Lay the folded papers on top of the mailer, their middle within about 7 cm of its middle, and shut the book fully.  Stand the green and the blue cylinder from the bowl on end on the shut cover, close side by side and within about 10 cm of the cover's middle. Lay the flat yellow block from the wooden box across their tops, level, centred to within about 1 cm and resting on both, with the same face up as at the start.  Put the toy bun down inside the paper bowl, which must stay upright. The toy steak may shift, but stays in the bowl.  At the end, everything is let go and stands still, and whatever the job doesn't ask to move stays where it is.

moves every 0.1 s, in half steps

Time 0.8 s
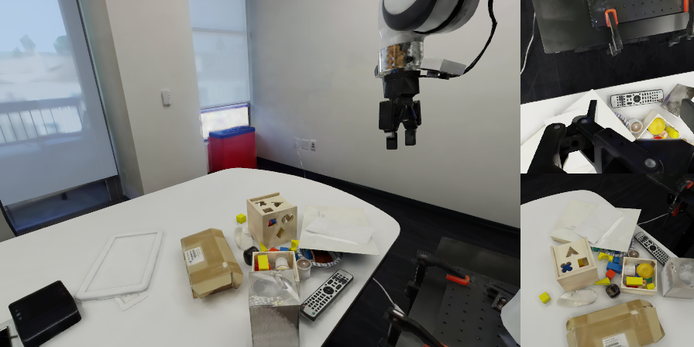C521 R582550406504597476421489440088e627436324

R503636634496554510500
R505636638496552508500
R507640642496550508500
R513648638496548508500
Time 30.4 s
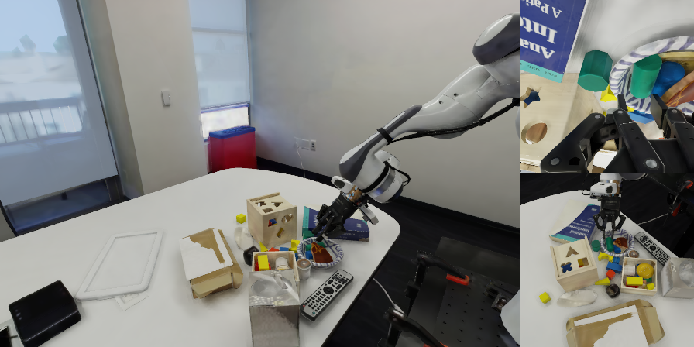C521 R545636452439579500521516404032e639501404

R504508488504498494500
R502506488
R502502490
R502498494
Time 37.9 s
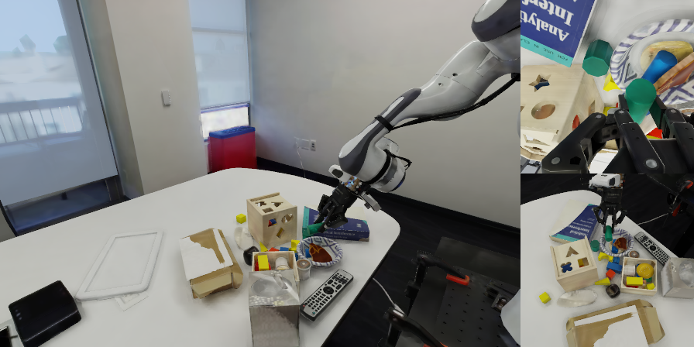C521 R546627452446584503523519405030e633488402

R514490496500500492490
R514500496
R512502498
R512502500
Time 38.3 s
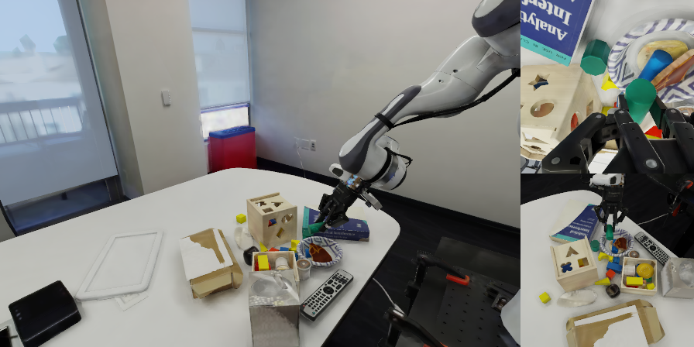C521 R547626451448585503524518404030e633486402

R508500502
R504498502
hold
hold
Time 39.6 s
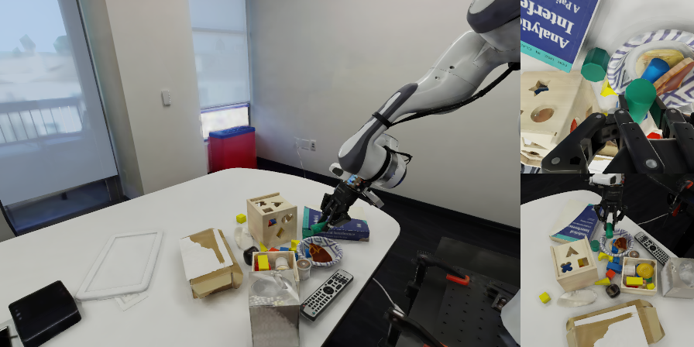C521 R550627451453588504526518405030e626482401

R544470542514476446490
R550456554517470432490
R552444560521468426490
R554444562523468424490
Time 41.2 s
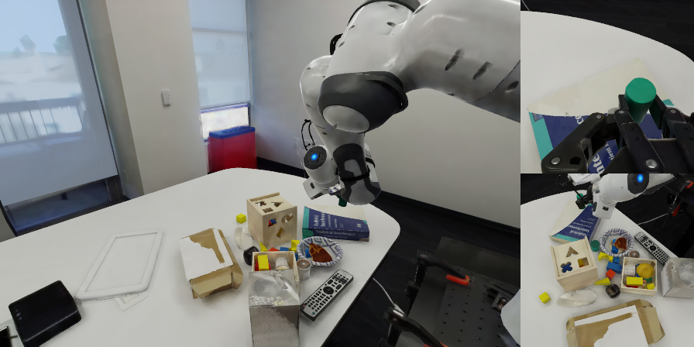C521 R576615485545564563581501441029e542500364

R520590540512482478490
R518590528504486484490
R518584520502490490490
R518564516500494492490
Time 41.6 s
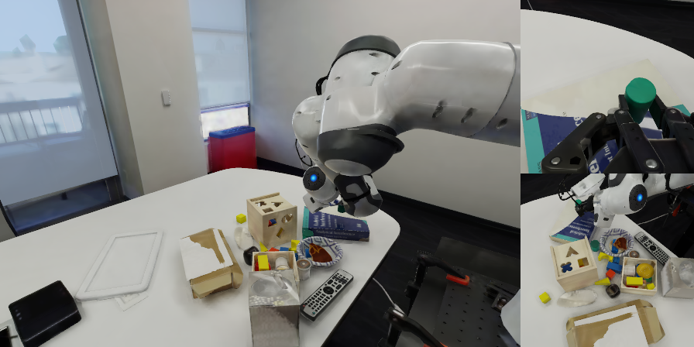C521 R576624488545558568583499445029e539514362

R520548512498496494490
R520542510496496494490
R522542508496496494490
R524548506496498494490
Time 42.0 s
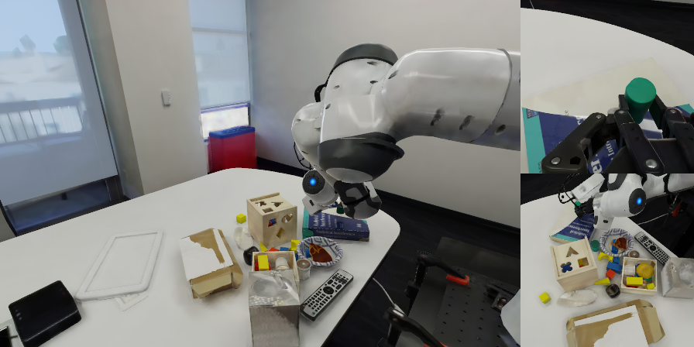C521 R576625489545557569584499446029e539517362

R526552504496498494490
R526550504496498496490
R526548502496498496490
R526544502496498496490
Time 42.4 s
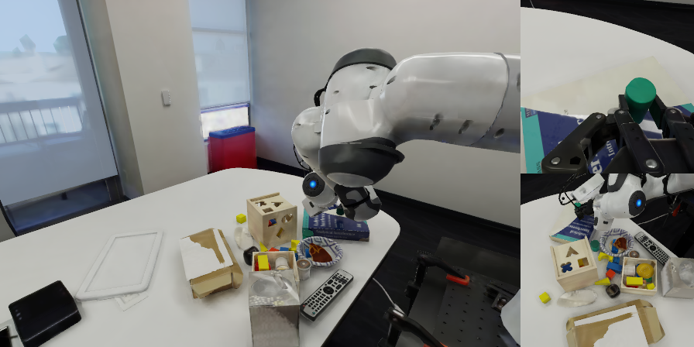C521 R576626489545557569584499446029e540518362

R526542502494498496490
R526540502494498496490
R524540502494498496490
R522538500494498496490
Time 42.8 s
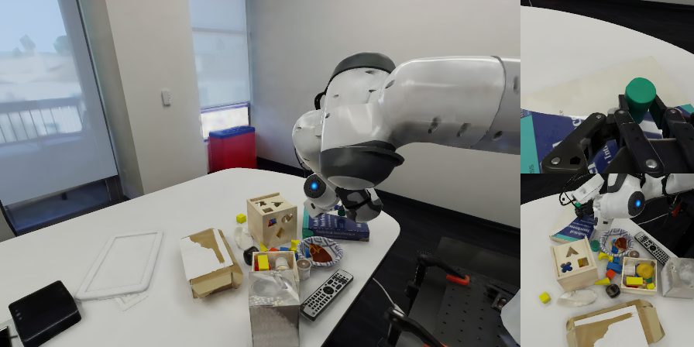C521 R578629489545557569584498446029e540520363

R514530500
R504518500
R498506498
R498506496
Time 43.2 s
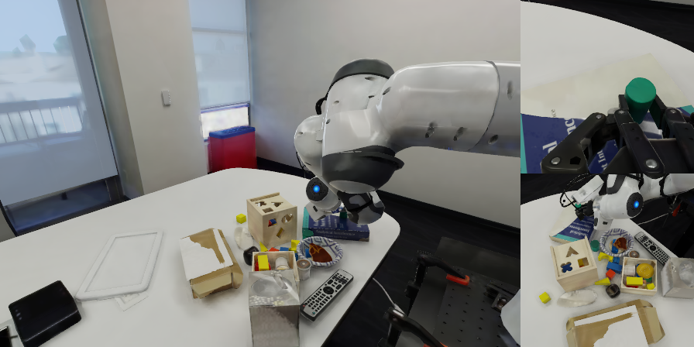C521 R579631490545557568584497446029e541522364

R498506496
R498506496
R498506496
R498506496
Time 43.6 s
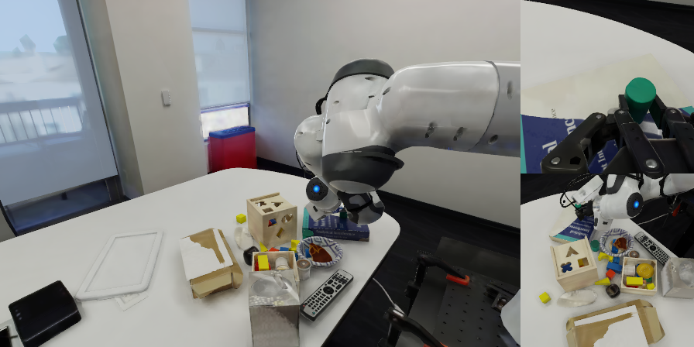C521 R579631490545557568585497447029e541522364

R498506496
R498506496
R498506496
R498506496
R500504496500500502533
R500504498500500502533
R500504498500500502533
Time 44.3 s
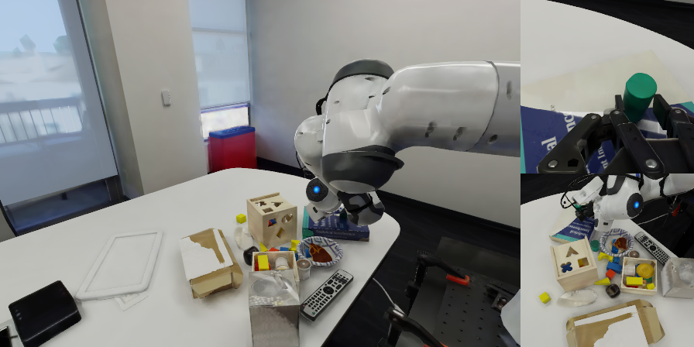C521 R579633489545558568585496447041e541522364

R502494502500502500524
R494470490502502500516
R486448476502502498508
R476430454500502500500
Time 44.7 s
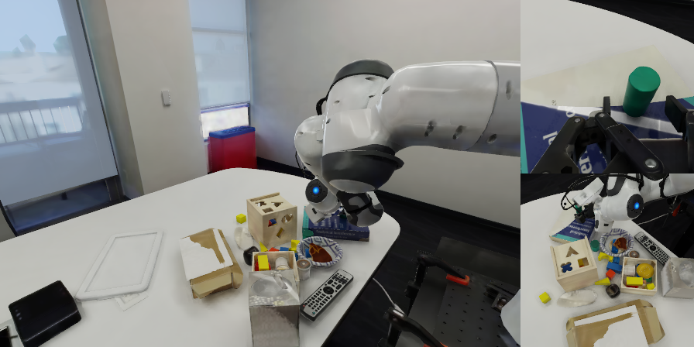C521 R577633488544559568585497447062e541521364

R471412432498504502500
R475410416488512510500
R481414406478518518500
R489424396464528530500
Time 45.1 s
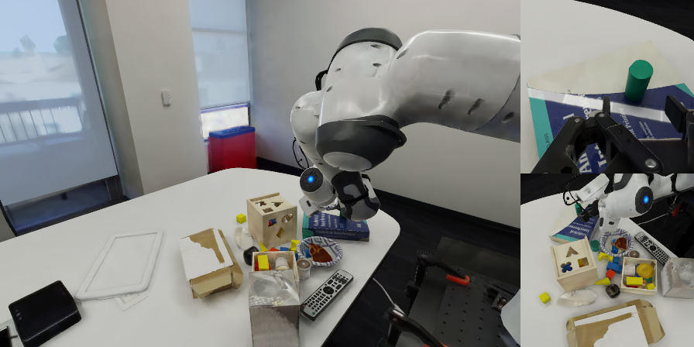C521 R571625481542564564583500445062e541507361

R491434386450534538500
R487440382442536548500
R479438384440536556500
R471440388442536560460
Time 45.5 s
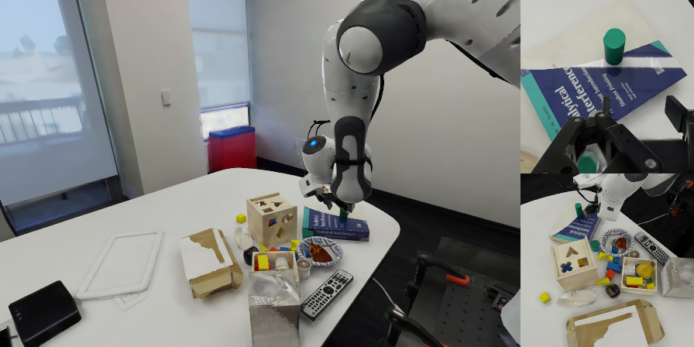C521 R568621469534586539572503430060e558480374

R469450384444536562460
R465470382448534562460
R465492380450532562460
R463514380454530562460
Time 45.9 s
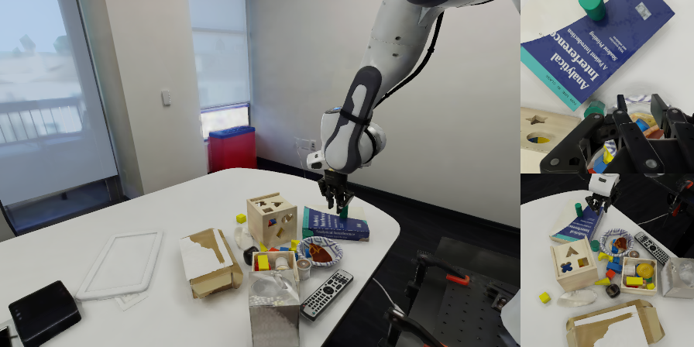C521 R561615459505599513555508417028e587464385

R463528384456530562468
R461536388458528562477
R455540394460528562486
R453546402462526558495
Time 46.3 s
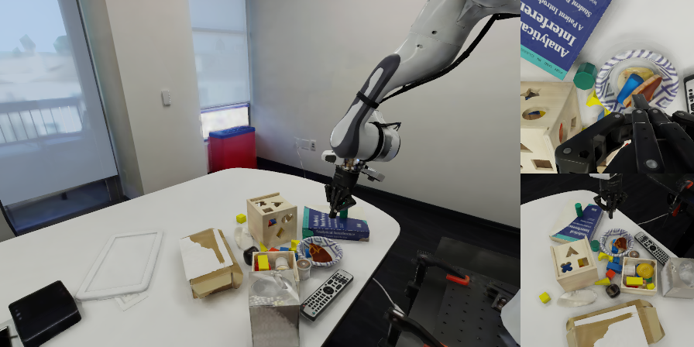C521 R556617449473596497538508408000e611466392

R451550408466524554500
R449556414470520548500
R449562418474518542500
R453578428478512530500
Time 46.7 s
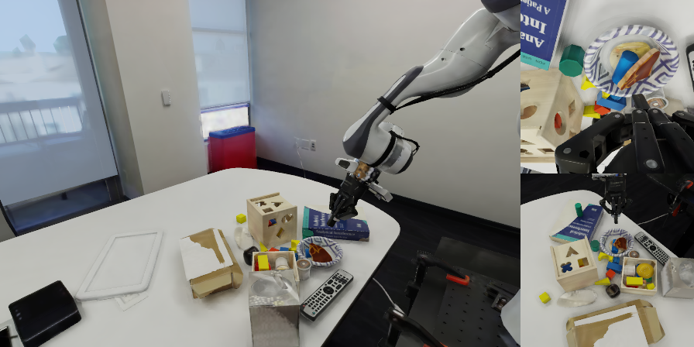C521 R554621444450586491525505403000e631476397

R458592434484506520500
R462590444488500512500
R462580450490498506500
R470560454492496502500
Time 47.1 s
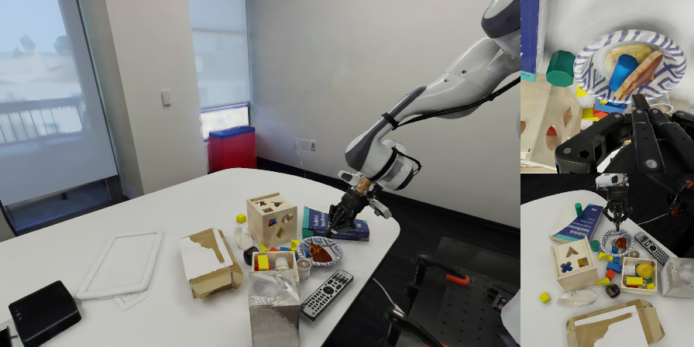C521 R551630442443582491521504402000e637488401

R478546454492494500500
R484536452492492498500
R486530450492492496500
R488528448492492496500
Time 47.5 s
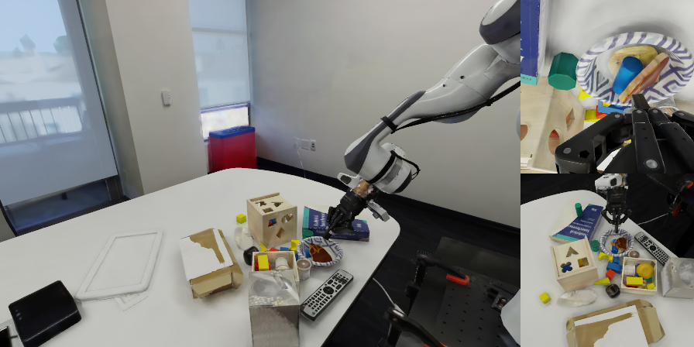C521 R550632443442581491520504402000e638490402

R488528446492492496500
R488526448492492496500
R494518460494494496500
R498508478
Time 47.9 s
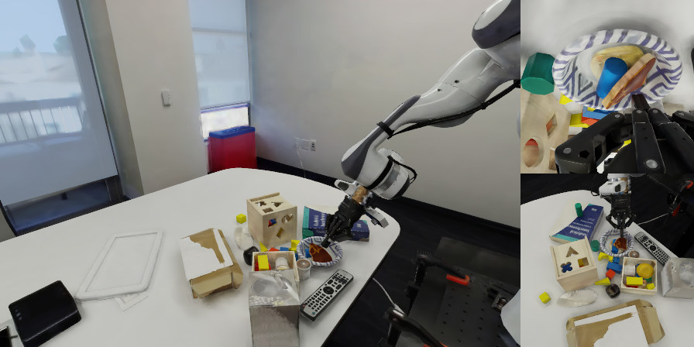C521 R548635437444581487524501403000e635492403

R504500492
R506496500
R506494502
R504494502
R504492502
R504494502
R502494500
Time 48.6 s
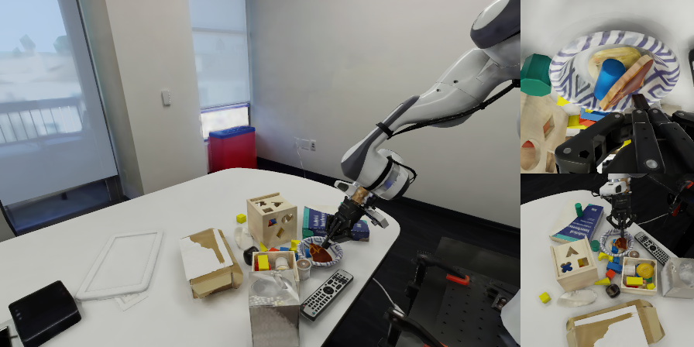C521 R548636437444582487524501403000e635491403

R502496498
R500496496
R500498496
hold
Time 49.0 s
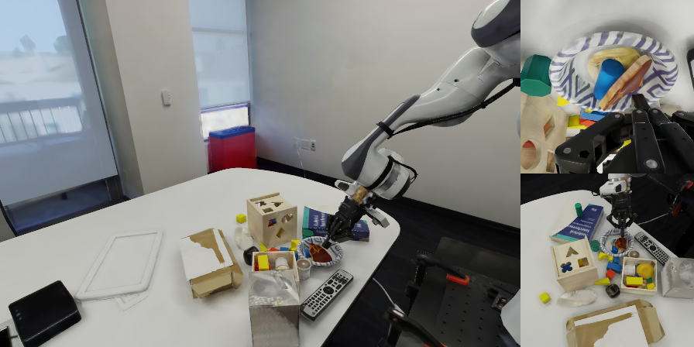C521 R549635436444582487524500403000e635491403

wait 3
R498514502500502502500
R500528504500506502500
R500536508500506502500
R500544512500506502500
R496548520
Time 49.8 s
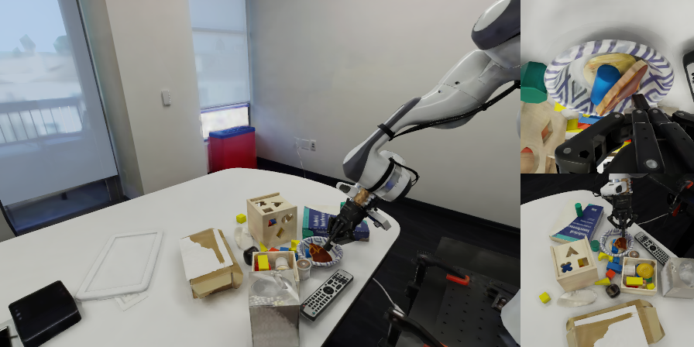C521 R550637436444582486522499403000e636492403

R494548528
R492548530
R492548530
R490546528
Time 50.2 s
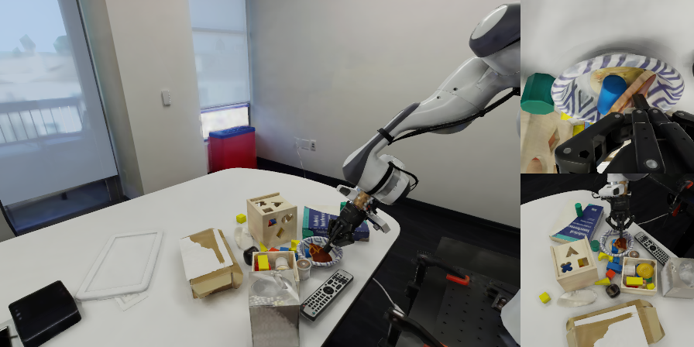C521 R550640438443581487520498402000e636496404

R490544530
R490542530
R490540530
R492536522
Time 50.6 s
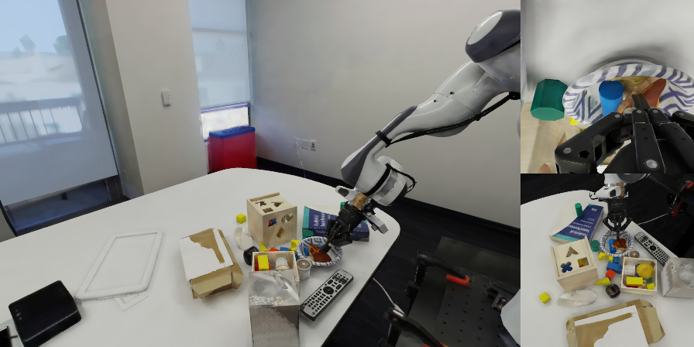C521 R550642441443581488519499402000e635498405

R492534516
R490512508
R490492504
R482482510506486500535
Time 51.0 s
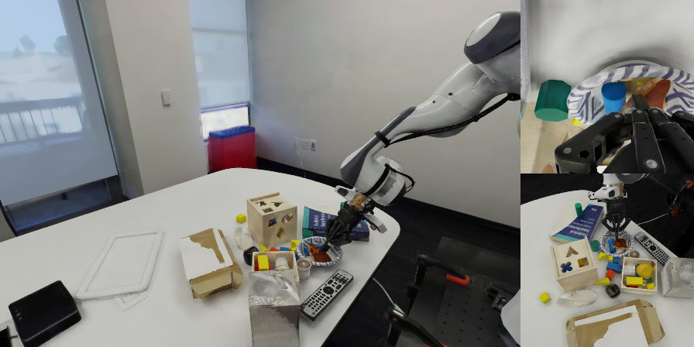C521 R549642442443581488519499402001e635498405

R476472514508478500535
R470474522510468500532
R466482530512460502523
R468492532514460502515
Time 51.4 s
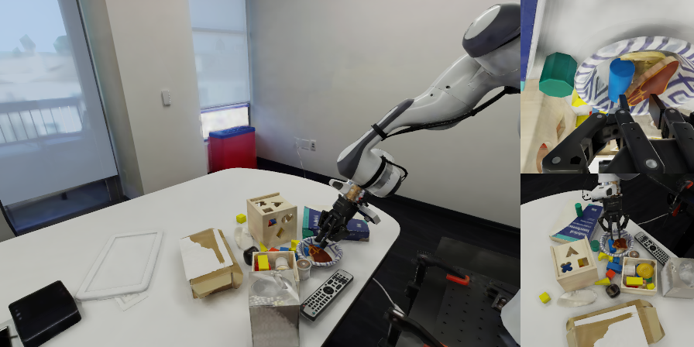C521 R545637444444581483532502405032e632495405

R470502532514462502507
R480510524510474502500
R490514518508482500500
R496518512506490500500
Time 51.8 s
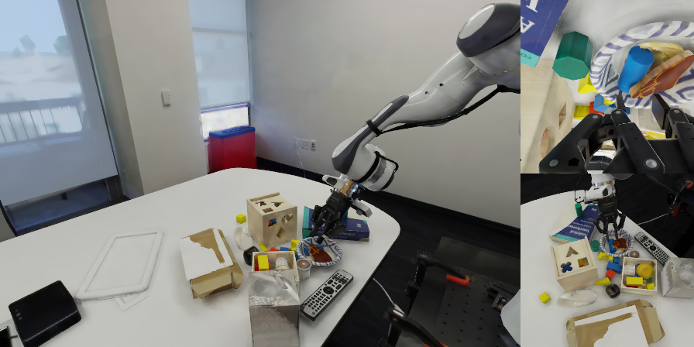C521 R542635447445581479542506410035e630495405

R498520510504492500500
R500522508504494500500
R500522508504494500500
R498520508
